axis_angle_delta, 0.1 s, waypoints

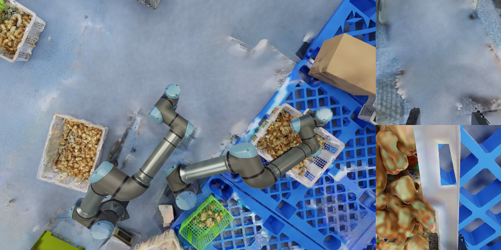R 95 -1131 304, -37 -24 -89, 53 -85 1, 16. L 458 -298 345, -38 32 -87, 81 56 -15, 48. Camera 549 -442 1749, -13 3 -99, -34 -94 1

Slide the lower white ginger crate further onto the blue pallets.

right position: 0.6 -0.9 0.8; rotation: -0.87 0.24 -0.44 1.1; gripper: 0.0
left position: 0.0 0.0 0.0; rotation: 0.43 -0.90 -0.06 0.7; gripper: 4.8
